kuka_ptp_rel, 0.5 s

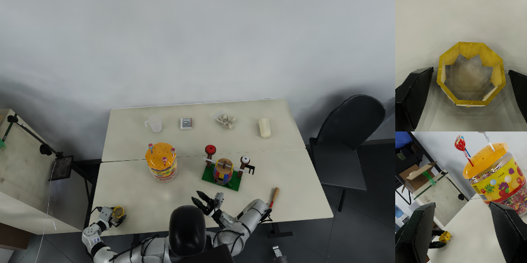R joints -75 -59 135 -36 50 -86 -33, 213 -24 191, 65 73 21, 67 -42 -62, 50. L joints 9 67 12 41 -44 -14 -69, 204 367 16, 68 -44 -58, -54 -84 1, 72. Camera -106 -13 1159, 57 -3 -82, -5 -100 0

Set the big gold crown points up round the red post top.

R: PTP_REL {A1 10.14, A2 3.17, A3 -7.43, A4 -6.28, A5 57.11, A6 5.94, A7 72.91}
R: GRIP(63.4)
L: GRIP(72.5)
